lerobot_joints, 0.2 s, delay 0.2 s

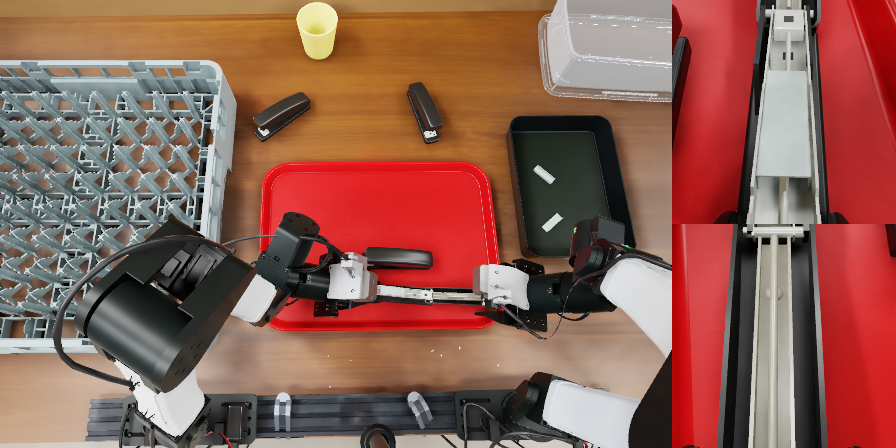R joints -22 85 30 -45 -34 -108, 173 -212 34, 6 59 -81, 99 -11 -1, 46. L joints -31 112 26 36 51 46, 191 -32 17, -8 -88 -47, -100 9 0, 29. Camera 64 30 785, 31 0 -95, -2 -100 0
{"right_j1.pos": -21.8, "right_j2.pos": 85.3, "right_j3.pos": 29.8, "right_j4.pos": -44.8, "right_j5.pos": -34.2, "right_j6.pos": -108.4, "right_grip.pos": 49, "left_j1.pos": -31.1, "left_j2.pos": 111.6, "left_j3.pos": 26.1, "left_j4.pos": 35.7, "left_j5.pos": 51.0, "left_j6.pos": 45.7, "left_grip.pos": 31}

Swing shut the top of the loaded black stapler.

{"right_j1.pos": -22.2, "right_j2.pos": 85.4, "right_j3.pos": 29.1, "right_j4.pos": -44.4, "right_j5.pos": -33.7, "right_j6.pos": -108.6, "right_grip.pos": 49, "left_j1.pos": -31.0, "left_j2.pos": 111.6, "left_j3.pos": 26.1, "left_j4.pos": 34.5, "left_j5.pos": 51.5, "left_j6.pos": 46.6, "left_grip.pos": 0}
